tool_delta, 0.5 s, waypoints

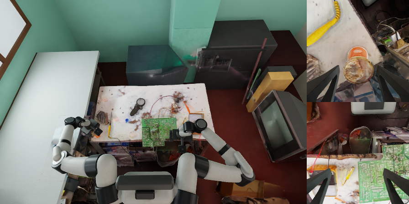R 135 1078 396, -1 100 2, -100 -1 2, 89. L -451 1181 495, 11 99 -8, -56 0 -83, 64. Camera 1239, -2 85 53, 100 3 0

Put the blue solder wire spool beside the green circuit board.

L532470474501493509501
